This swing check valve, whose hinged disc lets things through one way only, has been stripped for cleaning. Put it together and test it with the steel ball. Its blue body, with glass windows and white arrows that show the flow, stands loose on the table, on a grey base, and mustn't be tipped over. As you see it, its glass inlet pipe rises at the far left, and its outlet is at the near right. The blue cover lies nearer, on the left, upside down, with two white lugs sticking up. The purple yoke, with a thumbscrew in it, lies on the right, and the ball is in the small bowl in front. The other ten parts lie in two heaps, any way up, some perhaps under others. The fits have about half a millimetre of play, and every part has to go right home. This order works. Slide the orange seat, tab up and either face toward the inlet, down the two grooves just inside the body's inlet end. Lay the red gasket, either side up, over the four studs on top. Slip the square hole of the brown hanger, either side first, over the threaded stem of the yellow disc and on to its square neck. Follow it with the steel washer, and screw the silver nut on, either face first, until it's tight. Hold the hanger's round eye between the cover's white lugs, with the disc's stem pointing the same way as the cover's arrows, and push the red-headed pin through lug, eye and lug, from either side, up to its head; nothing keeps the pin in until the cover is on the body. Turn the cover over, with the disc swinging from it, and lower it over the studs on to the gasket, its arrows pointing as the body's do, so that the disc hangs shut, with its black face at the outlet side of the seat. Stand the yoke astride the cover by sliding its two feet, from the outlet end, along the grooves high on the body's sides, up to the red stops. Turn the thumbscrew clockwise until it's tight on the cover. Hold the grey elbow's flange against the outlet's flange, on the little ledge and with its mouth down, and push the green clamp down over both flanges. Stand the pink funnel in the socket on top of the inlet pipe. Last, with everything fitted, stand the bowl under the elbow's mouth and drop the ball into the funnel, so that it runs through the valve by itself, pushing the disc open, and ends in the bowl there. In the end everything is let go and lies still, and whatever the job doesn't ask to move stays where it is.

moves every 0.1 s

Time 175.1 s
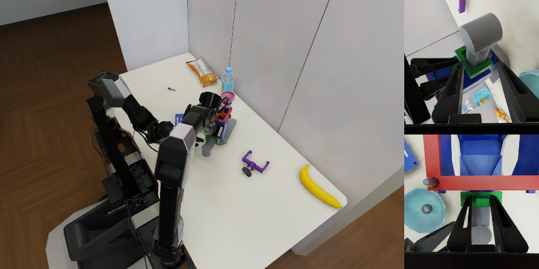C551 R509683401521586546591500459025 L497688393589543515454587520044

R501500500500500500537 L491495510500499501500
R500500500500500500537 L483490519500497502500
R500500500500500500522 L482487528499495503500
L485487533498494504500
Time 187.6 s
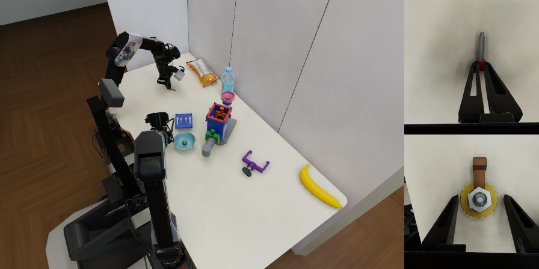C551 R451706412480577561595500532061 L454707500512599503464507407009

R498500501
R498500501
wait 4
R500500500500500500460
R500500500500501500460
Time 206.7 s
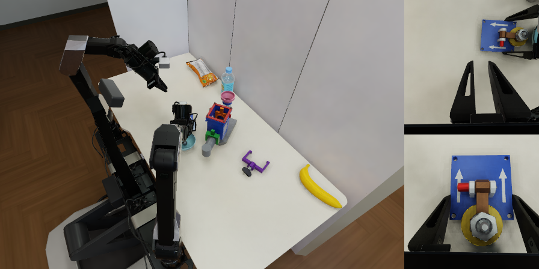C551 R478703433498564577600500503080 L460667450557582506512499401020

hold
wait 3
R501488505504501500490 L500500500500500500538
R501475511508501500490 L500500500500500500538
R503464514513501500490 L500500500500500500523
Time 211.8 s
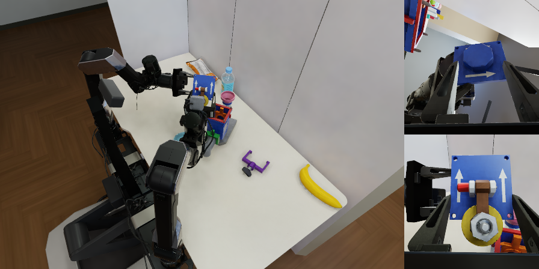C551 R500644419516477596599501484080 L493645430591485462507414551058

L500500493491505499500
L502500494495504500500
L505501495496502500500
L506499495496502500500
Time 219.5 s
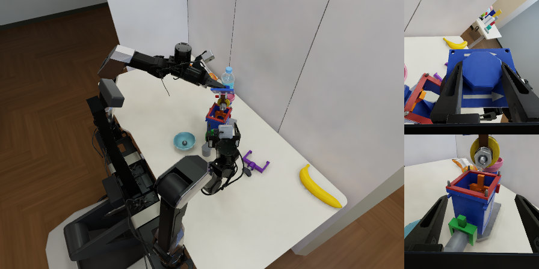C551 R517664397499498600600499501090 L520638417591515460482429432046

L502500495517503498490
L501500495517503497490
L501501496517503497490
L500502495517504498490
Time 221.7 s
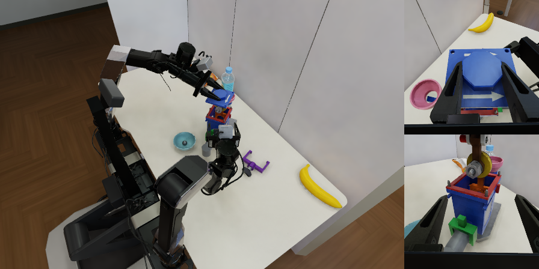C551 R517664396499498600600499501090 L517643412586534462459500409046

L499525500
L499525500
L500521502
L501517504
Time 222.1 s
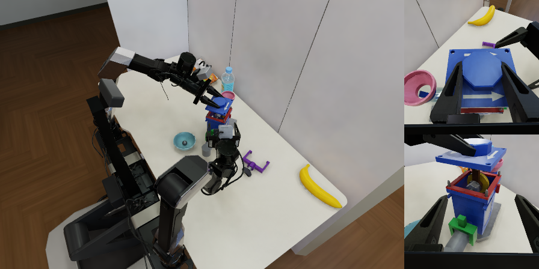C551 R517664396499498600600499501090 L517652412586534462459500409046

L501514505
L500508503
L501507504
L502507504
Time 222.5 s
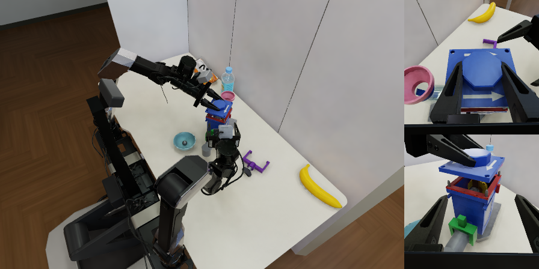C551 R517664396499498600600499501090 L517656413586534461459500409046

L502508505
L502510505
L502511505
L503512505
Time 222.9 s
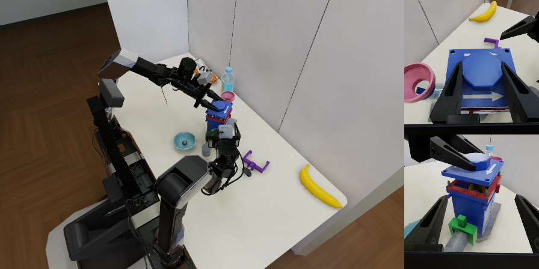C551 R517664396499498600600499501090 L517658414586534461459500409046

L502509503
L502506502
L502503502
L501503502
L501503502
L501503502
L501502502
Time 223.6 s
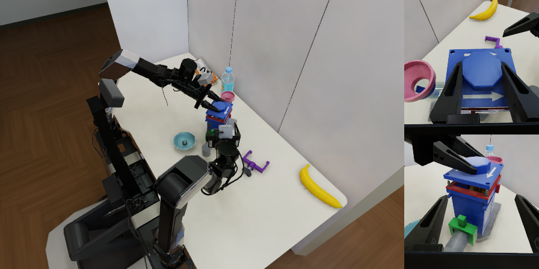C551 R517664396499498600600499501090 L518659415586534462459500409046

L501502501
hold
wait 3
L499501500
L498501500499500499490
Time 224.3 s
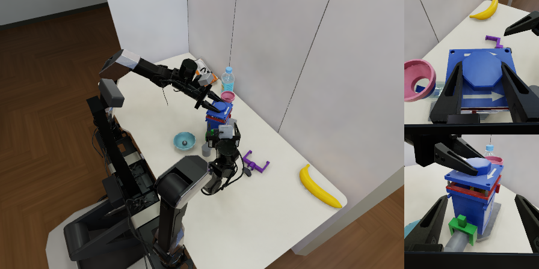C551 R517664396499498600600499501090 L518660415586534462459500409046

L499504500
L499505500
L500505501
L500508501
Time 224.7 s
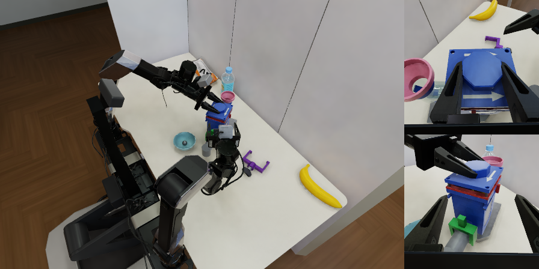C551 R517664396499498600600499501090 L518661415586532461459500409046

L500510501
L500509501
L500507501
L500507501
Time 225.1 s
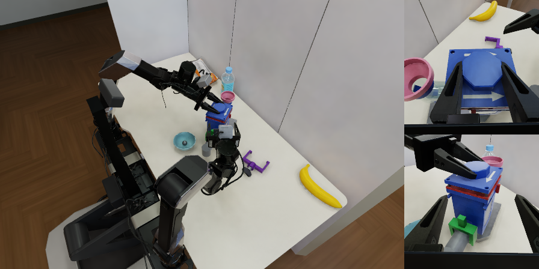C551 R517664396499498600600499501090 L517661415586532461459501409046

L500507501
L500506501
L500506501
L500505501
L500505501
L500502500
hold
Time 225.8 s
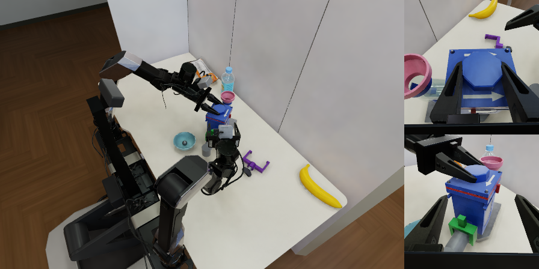C551 R517664396499498600600499501090 L517663415586533461459499409046

hold
L500500500500500501514
L500500500500500501512
L500500500500499500509
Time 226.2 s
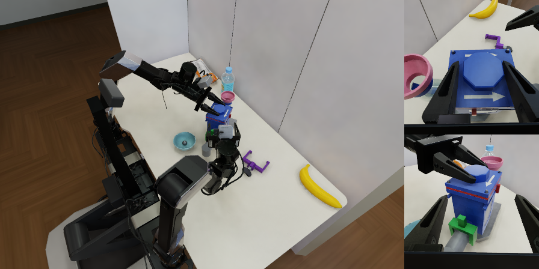C551 R517664396499498600600499501090 L518663415586533461459499409056

hold
hold
hold
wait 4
R508504494498503502500 L490496504
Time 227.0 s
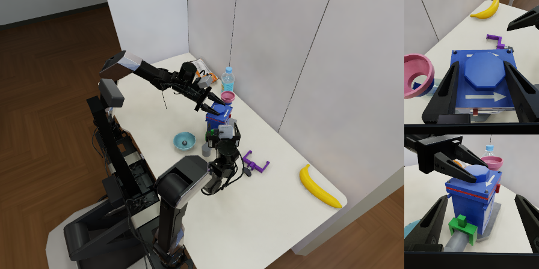C551 R518664396499499600600500501090 L517663415586533462460499408056

R517508487495506503500 L481491508
R527513488492509505500 L474485512
R533514493491512506500 L471482515500500499500
R522508497494508504500 L480487511
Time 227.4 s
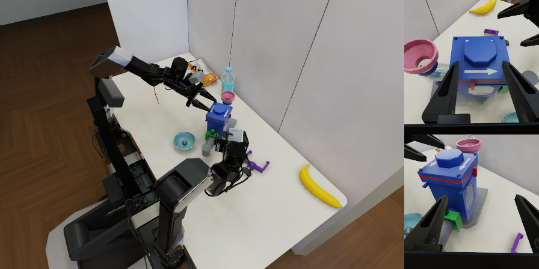C551 R527669392511509599599506488090 L508660419586534462460499408056

R518508498495507503500 L480489513500496503500
R522513497492509504500 L473492518500493507500
R522512497493508504500 L473490518500493507500
R523513496492508504500 L472487518501493507500
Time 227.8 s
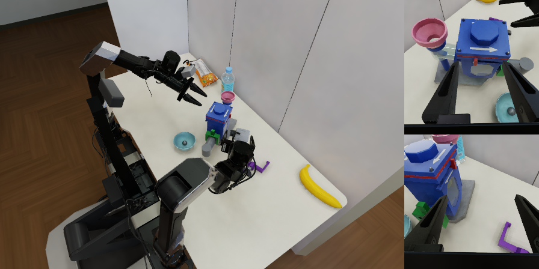C551 R534673391521519596597509477090 L499659425584544469467495406056

R526517494489510505500 L469491519502491510500
R519512496492507504500 L478491514502493506500
R517510495493507503500 L478493512502495506500
R520515492490509504500 L472500516503493510500
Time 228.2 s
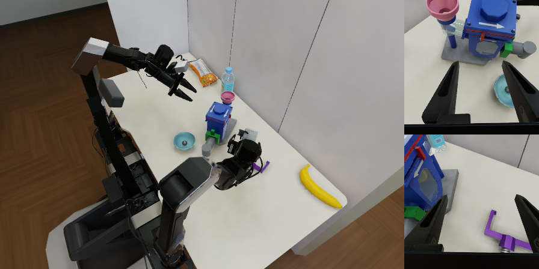C551 R541677389529531591594511467090 L490658430581554477476494403056

R517513493492507504500 L476499515503494508500
R515511493492506504500 L476497514503494506500
R517514490490507504500 L472502518504492509500
R515512491491506503500 L474503515503493508500
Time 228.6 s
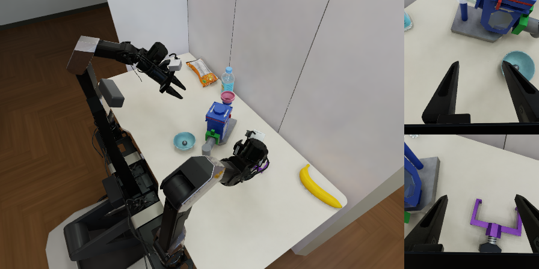C551 R548683385536546581589510455090 L478661437573567489488497401056

R514512490491506503500 L475503516502493507500
R513513488489507504500 L471507519502492509500
R512512488490506504500 L474506518502492508500
R512512487490506504500 L476506517501492507500
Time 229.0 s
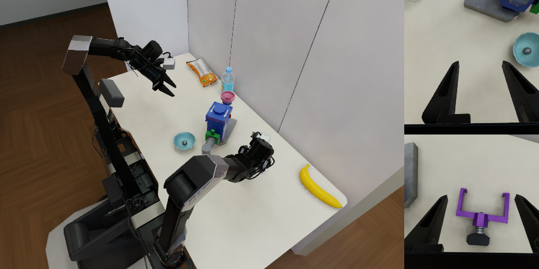C551 R553688380540558571584508446090 L468663443566575498498499400056

R512514486489507504500 L477508517500491507500
R510512488491505503500 L481507515501492506500
R508511489491504503500 L486505512501494504500
R508511489491504503500 L490504509500495503500
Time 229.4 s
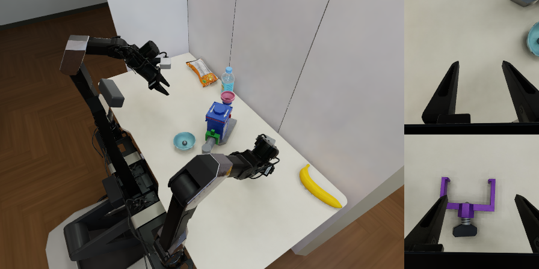C551 R556693375542569559580504440090 L462667449559580505508500400056

R507510492493503502500 L492503508499495503500
R506508493495503502500 L494502506499497502500
R505507496496502502500 L497501504
R505507498497501501500 L498499502
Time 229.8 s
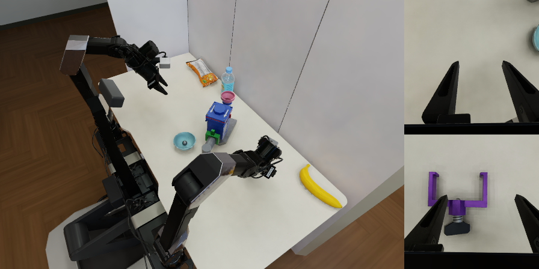C551 R558696373542574553578502437090 L460668451557582506512499401056

R505508499497501501500
R505509499497502501500
R505508499497501501500
R503506500
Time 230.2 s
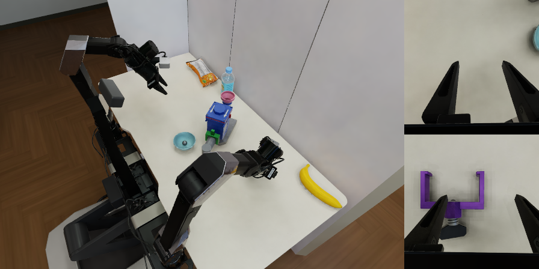C551 R559698373541576550577500436090 L460667451557582507512499401056

R502503500
R501502499
hold
hold
R503504503500501500460
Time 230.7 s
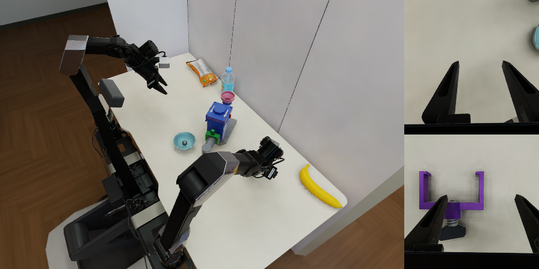C551 R560699373541576550577500436083 L460667451557582507512500401056

R504507506500500499460
R504510507500500500460
R503510506500500500464
R503510505500500500477
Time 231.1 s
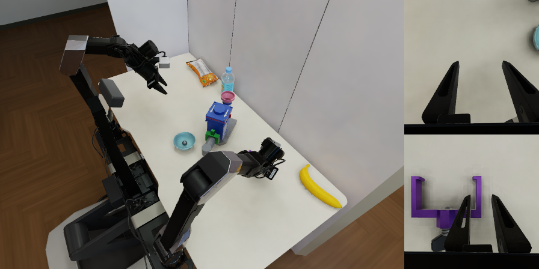C551 R562702374542576549576499436029 L460667451557582507512500401056

R503508506500500500491
R502508505
R502507505
R502505505
